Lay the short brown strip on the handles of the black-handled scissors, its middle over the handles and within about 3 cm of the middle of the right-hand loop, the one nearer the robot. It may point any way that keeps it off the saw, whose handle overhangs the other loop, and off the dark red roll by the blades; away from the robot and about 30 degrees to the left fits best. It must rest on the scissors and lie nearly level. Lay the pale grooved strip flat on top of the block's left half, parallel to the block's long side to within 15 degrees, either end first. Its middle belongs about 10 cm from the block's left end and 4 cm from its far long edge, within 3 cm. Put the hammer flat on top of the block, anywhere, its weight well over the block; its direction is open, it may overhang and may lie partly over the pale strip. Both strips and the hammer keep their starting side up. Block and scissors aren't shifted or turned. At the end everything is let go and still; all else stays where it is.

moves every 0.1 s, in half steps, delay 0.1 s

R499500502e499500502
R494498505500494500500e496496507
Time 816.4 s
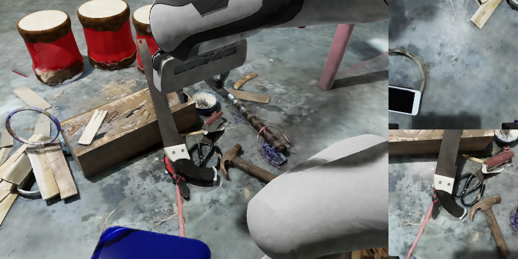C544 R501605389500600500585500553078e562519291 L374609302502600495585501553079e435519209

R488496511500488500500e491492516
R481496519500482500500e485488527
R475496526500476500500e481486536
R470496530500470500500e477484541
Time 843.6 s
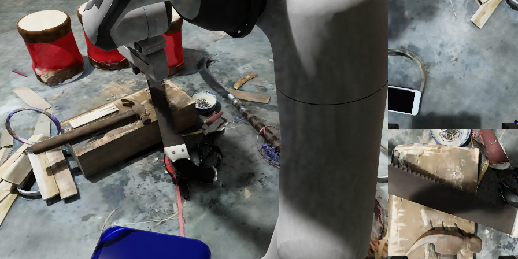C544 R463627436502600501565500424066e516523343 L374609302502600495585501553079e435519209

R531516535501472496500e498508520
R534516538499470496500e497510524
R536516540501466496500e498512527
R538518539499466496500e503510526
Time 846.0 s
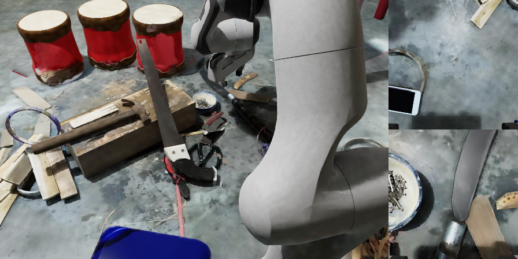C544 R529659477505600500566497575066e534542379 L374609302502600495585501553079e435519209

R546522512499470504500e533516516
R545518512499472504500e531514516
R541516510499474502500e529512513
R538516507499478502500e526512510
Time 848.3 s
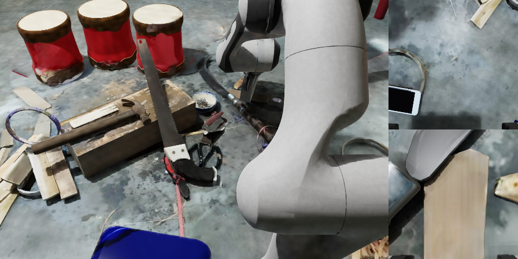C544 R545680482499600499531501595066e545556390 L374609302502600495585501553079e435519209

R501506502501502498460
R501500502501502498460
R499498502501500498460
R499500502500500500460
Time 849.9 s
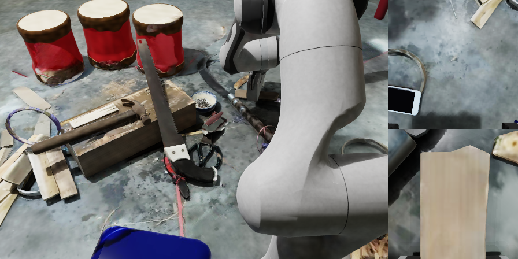C544 R552678480510599497532500595045e544554389 L374609302502600495585501553079e435519209

R503450497505500516490
R501444496504500516490
R497466497501500509490
R497492497
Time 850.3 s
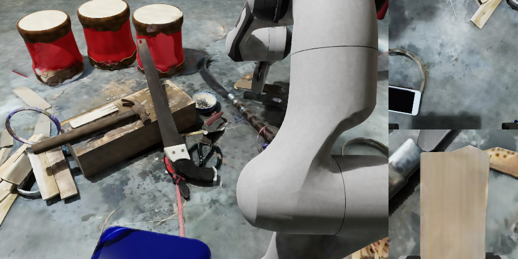C544 R554668480501600500532500595045e548548385 L374609302502600495585501553079e435519209

R497510497
R498504499
hold
hold
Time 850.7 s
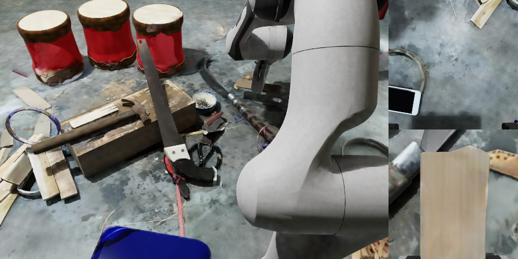C544 R553668480500600500532500595044e548548385 L374609302502600495585501553079e435519209

hold
hold
R489480482500502500490
R478460464500506500490
R466454446500506500490
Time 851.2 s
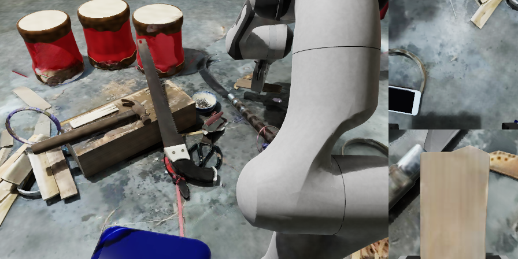C544 R552666478500600499533500594044e547546383 L374609302502600495585501553079e435519209

R467464444502506501490
R468486442502508501490
R468492440502508501490
R464496439500508500490
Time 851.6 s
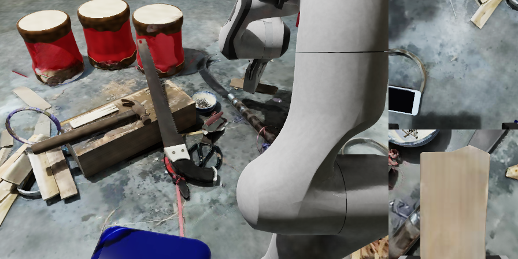C544 R545659466500600500538500593045e545536374 L374609302502600495585501553079e435519209

R466498439500508500490
R466500439500506500490
R466500439502506501490
R466498439502508501490
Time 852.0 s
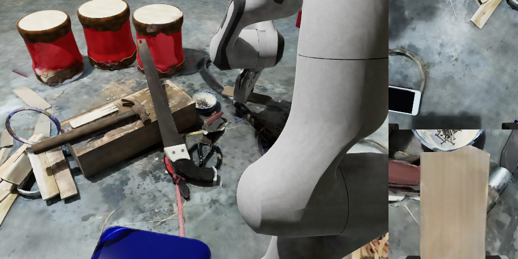C544 R538659454500600499543501590045e542530368 L374609302502600495585501553079e435519209

R466500439502508501490
R466500439500508500490
R464500439500508500490
R466498439500508500490
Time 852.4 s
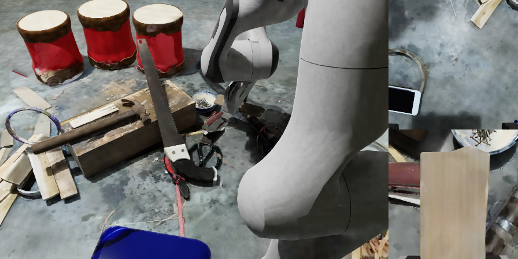C544 R530659441500600499548501588045e540525361 L374609302502600495585501553079e435519209

R466498439502506499490
R466500439502506499490
R464500439502508501490
R466500441500508500490
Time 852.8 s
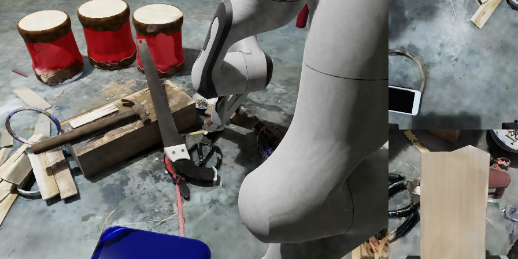C544 R523659428500600500552500585045e538522354 L374609302502600495585501553079e435519209

R466498441500508500490
R464500441500506500490
R464502439502506501490
R468520448
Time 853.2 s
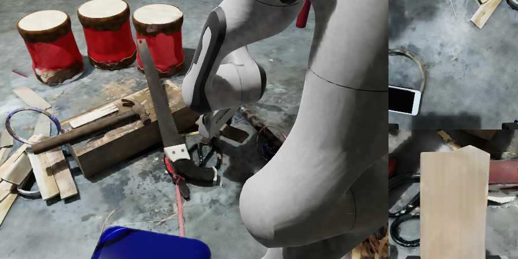C544 R516659416500600499557501582045e536519349 L374609302502600495585501553079e435519209

R469536457
R479552481
R488552498
R494544506
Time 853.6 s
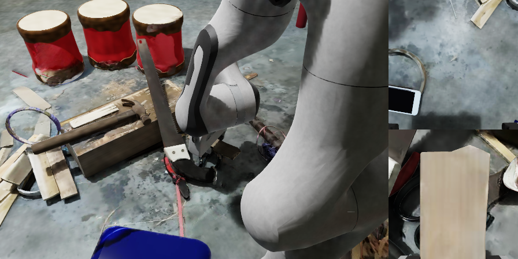C544 R510667408500600500558500582045e533521351 L374609302502600495585501553079e435519209

R494524505
R495518503
R497518503
R496524505
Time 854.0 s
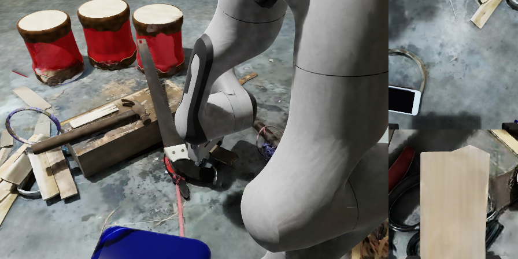C544 R510672408500600500558500582045e530524357 L374609302502600495585501553079e435519209

R496522505
R496516505
R499514504
R497516503
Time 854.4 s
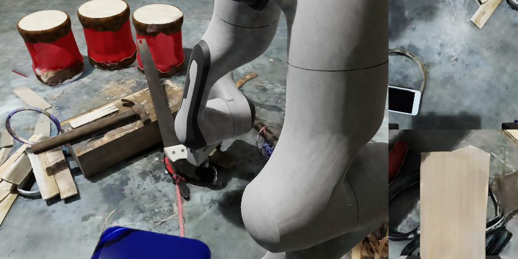C544 R509676409500600500558500582045e529527361 L374609302502600495585501553079e435519209

R497516503
R497510503
R501504504
hold
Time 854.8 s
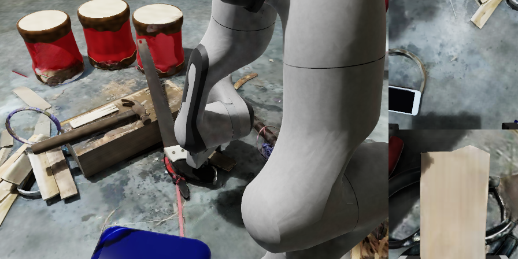C544 R509678409500600500558500582045e528529363 L374609302502600495585501553079e435519209

hold
R499500502500502500514
R499500502500502500514
R500500500500500500514
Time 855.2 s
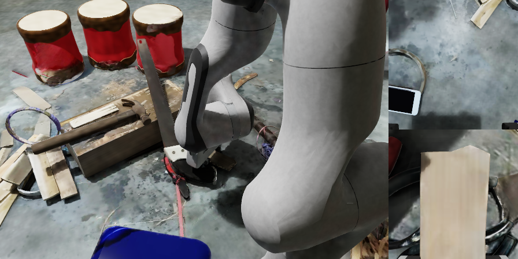C544 R509678409500600500558500581048e528529363 L374609302502600495585501553079e435519209

R500500500500500500506
hold
hold
hold
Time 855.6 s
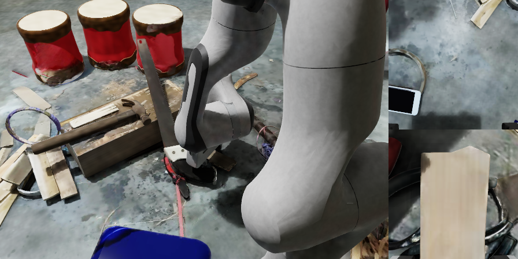C544 R509678409500600500558500581055e528528362 L374609302502600495585501553079e435519209

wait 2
R500466500
R500432500
R501394498
R502384494
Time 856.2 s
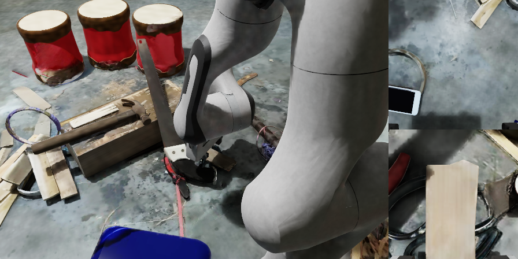C544 R509669410500600500558500581055e531524355 L374609302502600495585501553079e435519209

R501384496
R501384496
R501434496
R501482496
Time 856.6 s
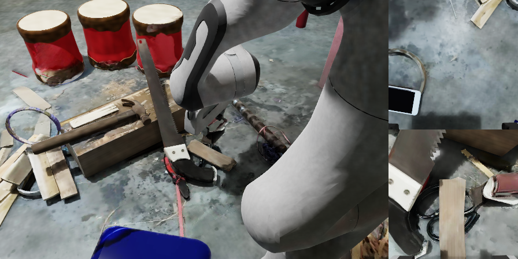C544 R509646409500600500558500581055e539514333 L374609302502600495585501553079e435519209

R502516499
R499506502
R499496502
hold
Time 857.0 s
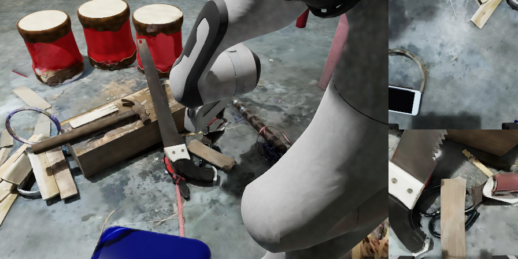C544 R509646409500600500558500581055e539514332 L374609302502600495585501553079e435519209

hold
hold
hold
hold
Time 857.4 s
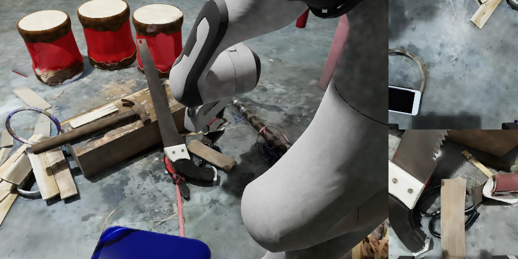C544 R509646409500600500558500581055e540514331 L374609302502600495585501553079e435519209

hold
hold
hold
hold
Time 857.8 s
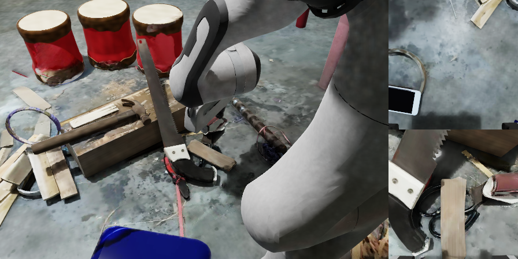C544 R509646409500600500558500581055e540514331 L374609302502600495585501553079e435519209

hold
hold
hold
hold
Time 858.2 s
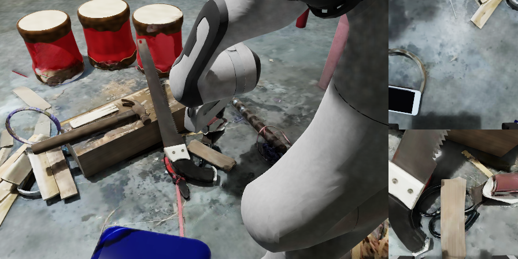C544 R509646409500600500558500581055e540514331 L374609302502600495585501553079e435519209

hold
hold
hold
hold
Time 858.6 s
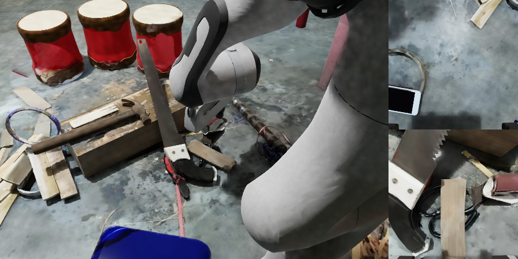C544 R509646409500600500558500581055e539514331 L374609302502600495585501553079e435519209

done
